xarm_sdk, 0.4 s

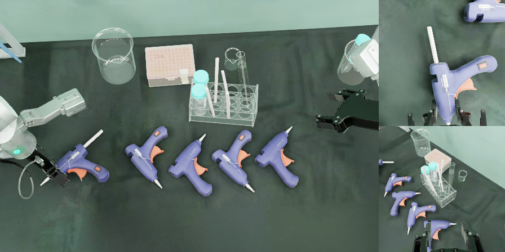R 502 -184 250, 52 56 -65, 74 -68 0, 51. L 474 356 37, -1 -25 -97, -76 -63 16, 31. Camera 68 78 1071, 44 -1 -90, -2 -100 0
right.set_servo_cartesian([501.7, -183.6, 249.7, 179.7, -49.8, 47.5])
right.set_gripper_position(616)
left.set_servo_cartesian([474.0, 355.9, 36.6, 170.4, -10.6, -48.6])
left.set_gripper_position(369)

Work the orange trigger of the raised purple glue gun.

right.set_servo_cartesian([501.8, -183.7, 249.7, 179.6, -49.8, 47.6])
right.set_gripper_position(609)
left.set_servo_cartesian([473.7, 356.2, 22.7, 170.4, -10.5, -48.5])
left.set_gripper_position(0)
